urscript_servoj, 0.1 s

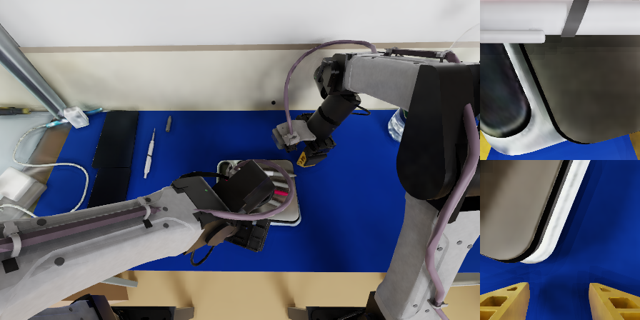R joints 5 124 89 -63 -22 -110, 366 -136 20, -16 37 -92, 92 39 0, 42. L joints -50 90 44 -30 -4 -29, 196 16 15, 22 -13 -97, -35 -93 5, 94. Camera 52 0 555, 48 0 -88, 0 -100 0
servoj([0.0836, 2.1651, 1.5531, -1.0951, -0.3805, -1.9162]) # right
rq_move(141) # right
servoj([-0.8771, 1.5659, 0.7616, -0.5250, -0.0726, -0.5097]) # left
rq_move(0) # left

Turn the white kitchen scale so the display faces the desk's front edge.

servoj([0.0713, 2.1727, 1.5472, -1.0970, -0.3905, -1.9316]) # right
servoj([-0.8691, 1.5433, 0.7662, -0.5457, -0.0457, -0.5089]) # left
